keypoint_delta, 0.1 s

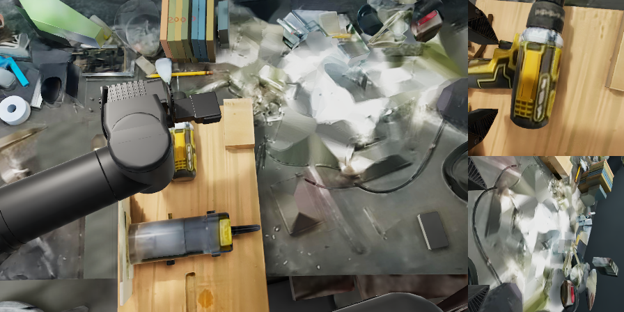R 439 642 179, -45 62 65, 83 2 55, 108. L -162 750 233, -9 100 -2, 26 0 -97, 82. Camera 824, 0 96 30, 100 0 0

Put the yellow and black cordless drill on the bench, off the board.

L498523502500501510506501490
